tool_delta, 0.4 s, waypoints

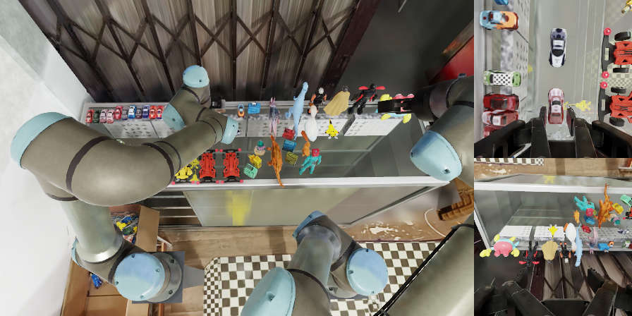R 415 596 400, -1 88 48, -100 1 -3, 87. L -118 981 561, 0 100 0, 6 0 -100, 33. Camera 1033, 1 92 40, 100 -1 0

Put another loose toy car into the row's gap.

L499501535500500500504
